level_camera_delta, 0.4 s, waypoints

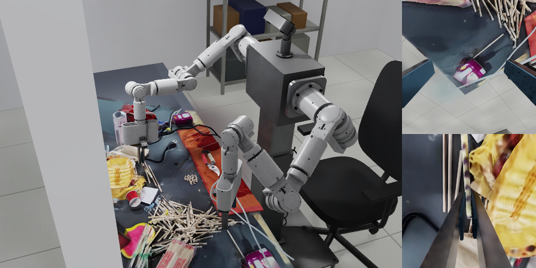R -270 1219 1568, -2 97 -25, -88 -13 -45, 6. L 95 1062 1069, 3 100 0, 32 -1 95, 94. Camera 1292, 0 56 83, 100 0 0

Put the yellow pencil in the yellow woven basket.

R456498497497514514498 L502502501
